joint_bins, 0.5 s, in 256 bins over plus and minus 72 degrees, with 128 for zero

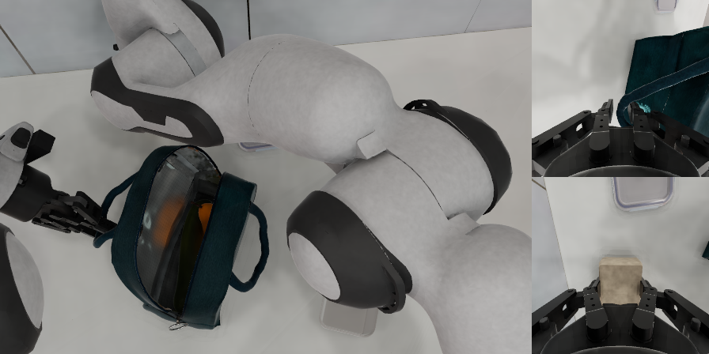R joints 24 50 10 -79 -10 129 86, 626 130 47, 0 0 -100, -100 8 0, 52. L joints -5 19 21 -133 -43 110 15, 399 241 80, -27 -65 -71, -11 -71 70, 24. Camera 99 20 1017, 35 -4 -93, -11 -99 0

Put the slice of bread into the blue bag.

126 118 130 125 128 121 124 36 128 128 128 128 128 128 128 73
